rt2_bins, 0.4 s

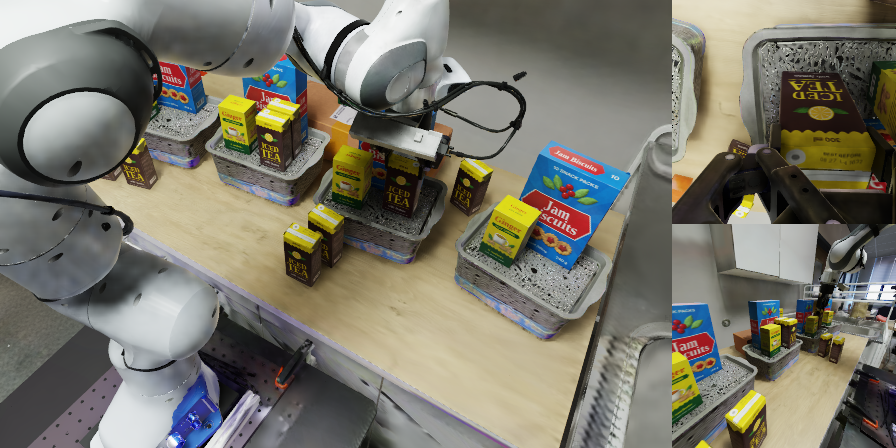R 483 -170 221, 17 -1 -99, -7 100 -2, 61. Camera -161 -398 790, 59 34 -73, 52 -85 2

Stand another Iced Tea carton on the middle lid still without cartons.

0 132 128 126 128 127 130 191
